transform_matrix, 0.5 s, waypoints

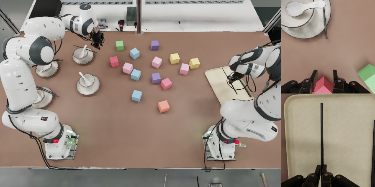R 383 -684 86, 0 4 -100, 23 -97 -4, 5. L 674 316 146, 5 -2 -100, 89 -46 5, 31. Camera -242 -7 1119, 45 0 -89, 0 -100 0
right matrix: 0.973 0.229 -0.001 0.383 0.229 -0.973 0.037 -0.684 0.008 -0.036 -0.999 0.086; gripper: 0.005
left matrix: 0.461 0.886 0.047 0.674 0.887 -0.460 -0.024 0.316 0.000 0.053 -0.999 0.146; gripper: 0.031

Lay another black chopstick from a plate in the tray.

right matrix: 0.967 0.257 0.001 0.372 0.257 -0.966 0.011 -0.720 0.004 -0.010 -1.000 0.038; gripper: 0.000
left matrix: 0.367 0.930 0.004 0.702 0.930 -0.367 -0.004 0.359 -0.002 0.005 -1.000 0.125; gripper: 0.032
